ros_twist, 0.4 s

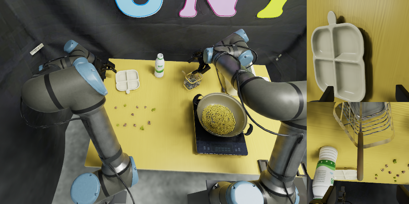R 671 -146 182, -16 72 -67, -98 -22 0, 87. L 683 350 65, 9 -50 -86, -15 85 -51, 87. Camera -37 54 986, 50 1 -87, 5 -100 2

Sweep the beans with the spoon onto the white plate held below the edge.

right_twist: {linear: {x: 0.001, y: 0.007, z: -0.009}, angular: {x: 0.00, y: 0.00, z: -0.03}}
right_gripper: {position: 0.048}
left_twist: {linear: {x: 0.002, y: -0.005, z: -0.011}, angular: {x: 0.00, y: 0.00, z: 0.02}}
left_gripper: {position: 0.048}
